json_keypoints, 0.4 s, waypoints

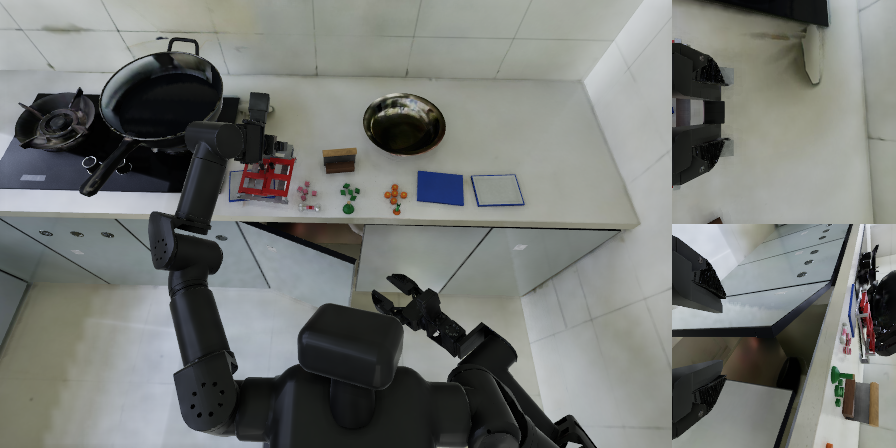R 331 -97 -68, 66 65 -38, 70 -71 0, 50. L 719 239 76, 62 -5 -78, -11 -99 -2, 24. Camera -13 26 961, 47 1 -88, 3 -100 0
{"right": {"points": [252.0, -175.0, -22.2, 306.7, -72.2, -67.9, 356.0, -122.5, -67.6]}, "left": {"points": [644.0, 245.8, 169.9, 716.3, 217.4, 75.9, 721.0, 261.0, 76.6]}}

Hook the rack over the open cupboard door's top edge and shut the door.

{"right": {"points": [251.8, -175.0, -22.3, 306.5, -72.2, -68.1, 355.9, -122.6, -67.8]}, "left": {"points": [540.2, 229.8, 183.6, 635.0, 200.0, 114.6, 639.5, 229.0, 114.6]}}
